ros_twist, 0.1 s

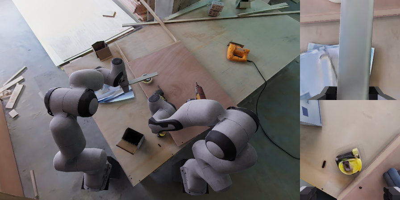R 272 -92 150, -21 -22 -95, 92 -37 -12, 78. L 576 204 152, 1 0 -100, -90 -44 -1, 33. Camera -93 -6 1224, 45 0 -89, 3 -100 2

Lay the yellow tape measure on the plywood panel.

right_twist: {linear: {x: -0.050, y: 0.012, z: -0.061}, angular: {x: -0.18, y: 0.01, z: 0.28}}
right_gripper: {position: 0.078}
left_twist: {linear: {x: 0.040, y: -0.124, z: 0.009}, angular: {x: 0.00, y: 0.00, z: -0.12}}
left_gripper: {position: 0.000}
